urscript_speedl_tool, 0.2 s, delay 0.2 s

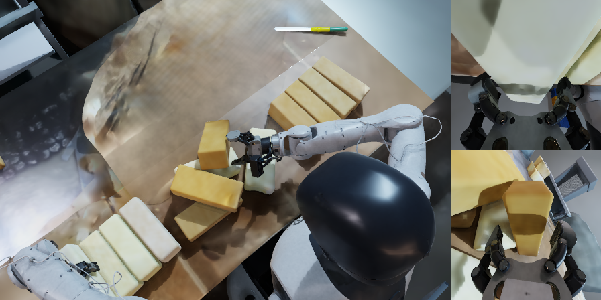R 13 1104 388, -98 16 -7, -16 -74 65, 103. L -442 1098 -40, 5 98 -20, 75 9 65, 118. Camera 1257, 0 94 33, 100 0 0

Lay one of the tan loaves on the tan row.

speedl(in_tool([-0.002, -0.002, 0.048, 0.00, 0.00, 0.00]), a=5) # right
rq_move(46) # right
speedl(in_tool([-0.023, -0.008, -0.153, 0.00, 0.00, 0.00]), a=5) # left
rq_move(0) # left
